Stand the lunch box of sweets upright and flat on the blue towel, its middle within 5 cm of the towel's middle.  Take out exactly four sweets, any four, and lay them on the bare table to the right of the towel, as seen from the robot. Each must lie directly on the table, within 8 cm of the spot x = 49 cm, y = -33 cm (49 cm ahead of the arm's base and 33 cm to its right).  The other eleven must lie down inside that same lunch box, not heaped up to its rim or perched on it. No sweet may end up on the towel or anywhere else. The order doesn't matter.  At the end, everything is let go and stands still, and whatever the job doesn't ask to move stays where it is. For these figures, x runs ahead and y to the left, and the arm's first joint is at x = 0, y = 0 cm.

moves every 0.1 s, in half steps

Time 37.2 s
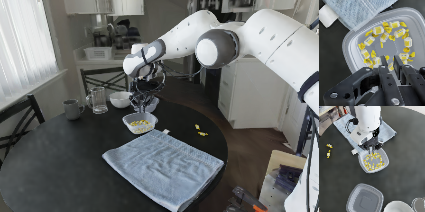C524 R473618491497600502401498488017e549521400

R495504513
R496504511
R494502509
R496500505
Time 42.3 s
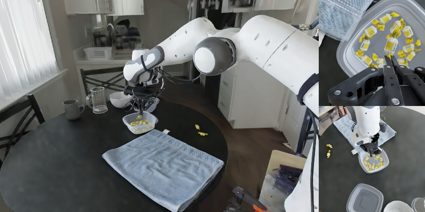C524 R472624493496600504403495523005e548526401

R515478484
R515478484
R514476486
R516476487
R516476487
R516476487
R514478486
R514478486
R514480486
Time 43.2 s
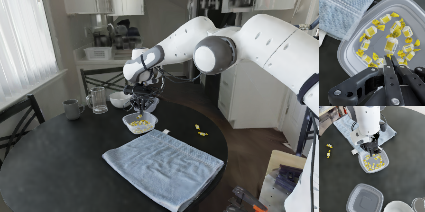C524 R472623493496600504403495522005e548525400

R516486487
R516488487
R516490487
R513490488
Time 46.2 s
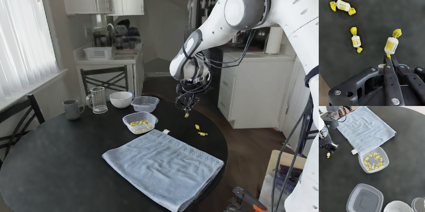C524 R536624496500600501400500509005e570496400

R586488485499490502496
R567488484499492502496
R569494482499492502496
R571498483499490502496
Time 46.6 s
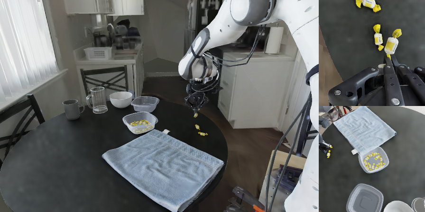C524 R548624496500600500400500507005e575494400

R582504483500490500496
R562500486500492500496
R543524485499494502496
R523548485
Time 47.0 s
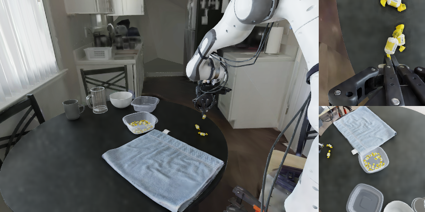C524 R558627496501600500400501505005e578494401

R514568486
R504578491
R498580495
R492564499
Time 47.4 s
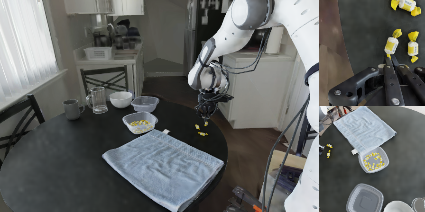C524 R561638494501600500400501504005e577498404

R488548502
R487528506
R486516507
R486506507500496504532
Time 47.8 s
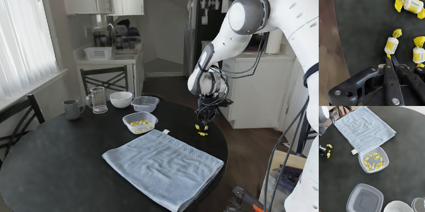C524 R561642493502600500400502504006e576500406

R486500507500496504532
R487486506500498504529
R488472504500498504520
R488432497500498504510
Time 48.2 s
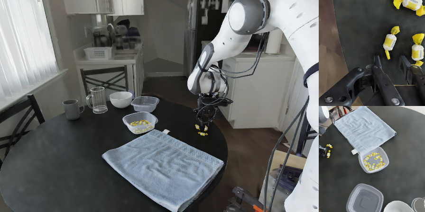C524 R560641495501600501400501504036e576500405

R488394491
R465370486
R442360479
R422394475500498500500
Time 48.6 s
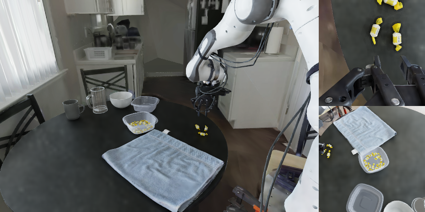C524 R554625496498600502400497503036e578493401

R412434478501500498500
R410468483501502496500
R441490487
R441496496502502494500
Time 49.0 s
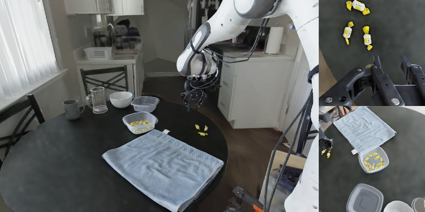C524 R540619494496600503400496504036e574491396

R436500505502502494500
R421500509504502495500
R434502510
R427504510502500494484
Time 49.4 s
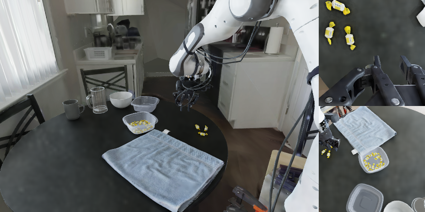C524 R530618494496600506400495504035e570492396

R425504511502500494484
R413504513504502495487
R432504509
R427504510
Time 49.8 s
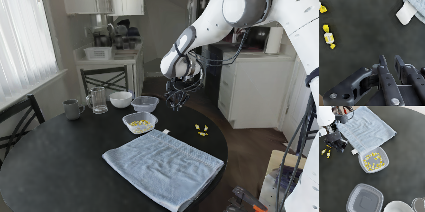C524 R518618495495600508400495505020e566496396

R425504511501502496500
R412502515
R431504511
R426506512503502497500
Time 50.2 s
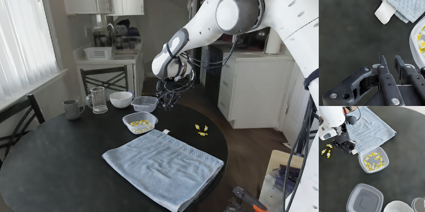C524 R507618496495599509400494505020e562500396

R422506512
R411504512504502495500
R429504511
R424504513504502495500
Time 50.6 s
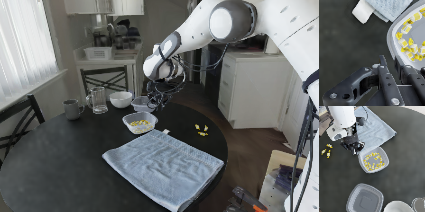C524 R495618496494599511400494506020e557505397

R421504514504502495500
R414504517504502495500
R430504513
R434506515503502497500
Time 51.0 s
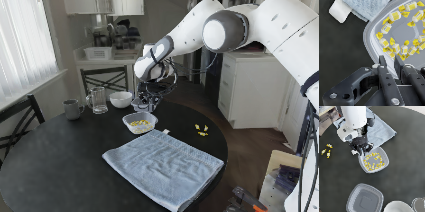C524 R484617497494599513400493506020e553511397

R442506516503502497500
R447504515504502495500
R451504515504502495500
R456504513504504495500
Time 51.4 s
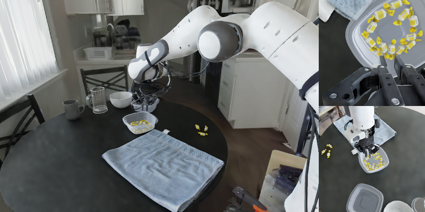C524 R477618498493599514400493506020e550516398

R463504511504504495500
R478504511
R484502509
R486500509
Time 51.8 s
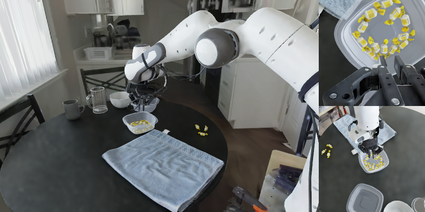C524 R472618498493599515401492506020e549520399

R484500509
R482500508
R483502506
R489502506
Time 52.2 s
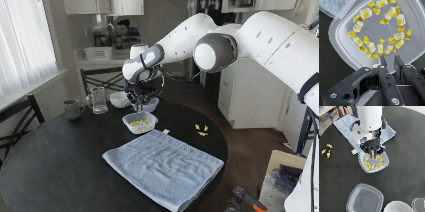C524 R469618499493599515401492506020e548523399

R495502507
R500502506
R502502505
R504500506
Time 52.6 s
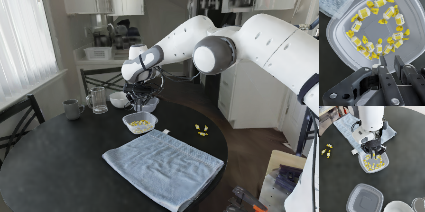C524 R468618499494599515400493507020e547525399

R503500503
R503500503
R503500503
R503500503
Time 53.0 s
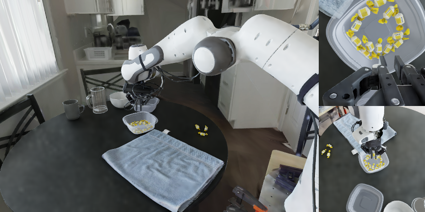C524 R468618499494599516400493507020e547525400

R503500503
R504500501
R504500501
hold
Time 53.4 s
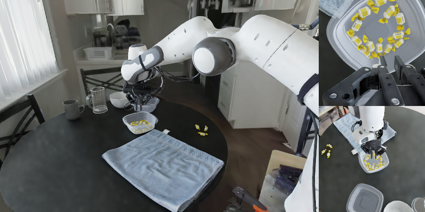C524 R468618499495599516400494507020e547525400

hold
hold
R499514502
R497528503
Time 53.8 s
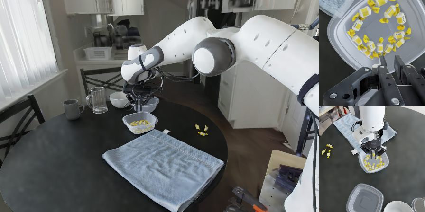C524 R469618499496599516400495507020e547526400

R493556506
R491578507
R490578509
R489584511
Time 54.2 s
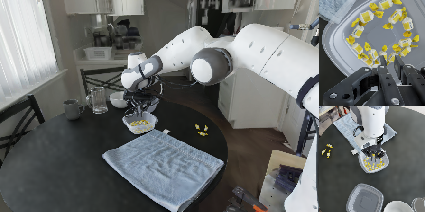C524 R469629499498599515400497508020e546533401

R487586512
R486562514504500506500
R486546514504500506500
R487532512504500506500
